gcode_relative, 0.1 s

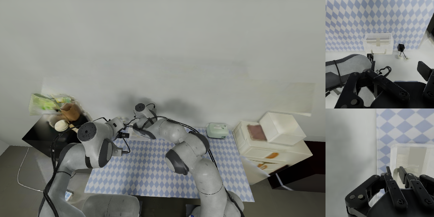R 628 199 137, 29 1 -96, -96 0 -29, 24. L 350 300 396, 48 -1 -88, 2 100 0, 88. Camera -57 26 1104, 68 2 -74, 5 -100 2

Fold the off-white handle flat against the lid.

T1 G91 G1 X0.3 Y-0.5 Z0.2 A-0.1 B0.1 C0.0 S23.6
